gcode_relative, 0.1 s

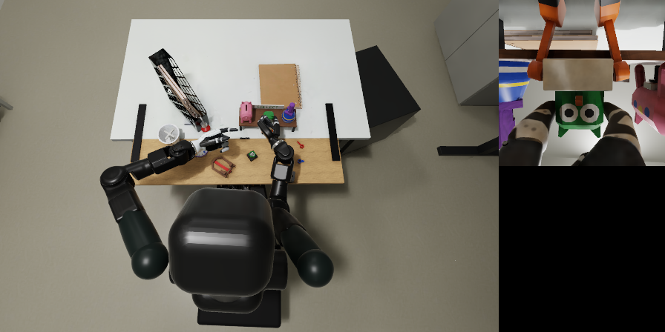R 616 -107 112, 98 0 -22, 0 100 -1, 46, tips 9 38 211, 15 97 203, -3 55 138, -25 64 135, -47 75 136. L 462 33 228, 17 -89 43, 70 -20 -69, 89, tips 2 22 171, 12 155 184, 25 88 133, 47 96 126, 69 107 120. Camera 31 -35 1120, 32 0 -95, 4 -100 1

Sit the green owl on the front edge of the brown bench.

T1 G91 G1 X-0.2 Y0.2 Z-1.3 A0.0 B0.0 C0.0 S0.0
T2 G91 G1 X0.0 Y0.0 Z0.0 A0.0 B0.0 C0.0 S94.8
